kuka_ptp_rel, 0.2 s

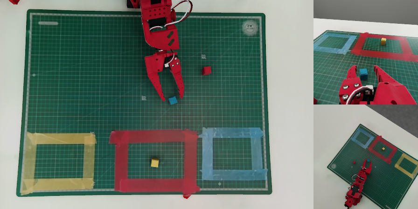R joints -12 7 69 -56 92, 245 61 48, 91 20 -36, 21 -98 -1, 32. Camera 291 23 420, -6 2 -100, -3 100 2

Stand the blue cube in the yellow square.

PTP_REL {A1 -0.64, A2 2.38, A3 1.13, A4 -3.87, A5 0.02}
GRIP(32.2)
